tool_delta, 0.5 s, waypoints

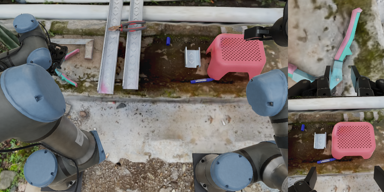R 346 562 398, 1 88 47, 100 1 -4, 88. L -414 912 476, -2 100 -6, -27 -7 -96, 34. Camera 973, -1 93 36, 100 1 0

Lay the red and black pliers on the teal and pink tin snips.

L499501485500501488536
